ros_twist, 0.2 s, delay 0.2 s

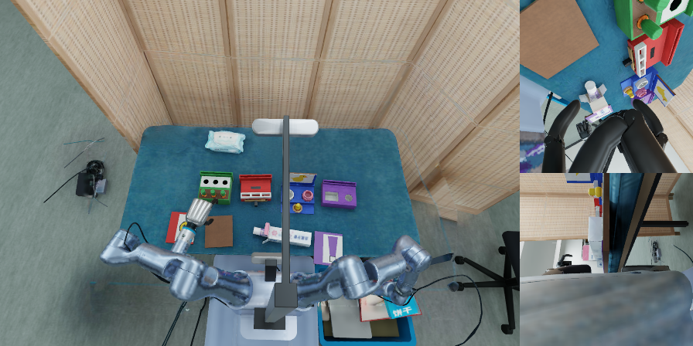R 118 -297 3, 71 71 0, 1 0 -100, 33, tips -8 96 116, -25 122 142, -25 80 84, -39 82 69, -57 80 62. L 308 234 170, 17 -67 -72, 87 -24 43, 63, tips 32 84 127, 56 135 144, 46 80 85, 53 84 62, 67 80 48. Camera -134 30 1366, 47 1 -88, 3 -100 0

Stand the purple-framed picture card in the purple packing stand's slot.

right_twist: {linear: {x: 0.074, y: 0.026, z: 0.003}, angular: {x: 0.00, y: 0.00, z: 0.00}}
right_gripper: {position: 0.032}
right_thumb: {thumb_x: 0.000, thumb_y: 0.000, thumb_z: 0.000}
right_index: {index_x: 0.000, index_y: 0.000, index_z: 0.000}
right_middle: {middle_x: 0.000, middle_y: 0.000, middle_z: 0.000}
right_ring: {ring_x: 0.000, ring_y: 0.000, ring_z: 0.000}
right_little: {little_x: 0.000, little_y: 0.000, little_z: 0.000}
left_twist: {linear: {x: 0.000, y: 0.000, z: 0.000}, angular: {x: 0.00, y: 0.00, z: 0.00}}
left_gripper: {position: 0.067}
left_thumb: {thumb_x: 0.000, thumb_y: 0.000, thumb_z: 0.000}
left_index: {index_x: 0.000, index_y: 0.000, index_z: 0.000}
left_middle: {middle_x: 0.000, middle_y: 0.000, middle_z: 0.000}
left_ring: {ring_x: 0.000, ring_y: 0.000, ring_z: 0.000}
left_little: {little_x: 0.000, little_y: 0.000, little_z: 0.000}
